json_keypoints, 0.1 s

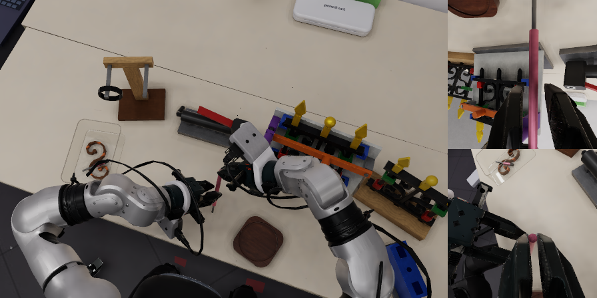R 299 42 183, 2 76 -65, 87 -33 -36, 8. L 271 54 128, 50 -48 -72, 51 84 -20, 19. Camera 75 -34 922, 34 12 -93, 32 -95 0
{"right": {"points": [296.5, -49.7, 260.4, 287.3, 46.5, 187.8, 311.5, 37.2, 177.8]}, "left": {"points": [211.3, 111.5, 214.8, 281.2, 70.3, 124.3, 261.5, 37.9, 132.1]}}

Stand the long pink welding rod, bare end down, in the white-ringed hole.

{"right": {"points": [296.5, -49.7, 260.4, 290.7, 45.1, 186.4, 308.1, 38.5, 179.2]}, "left": {"points": [211.2, 111.7, 215.0, 281.2, 70.3, 124.6, 261.3, 37.9, 132.4]}}
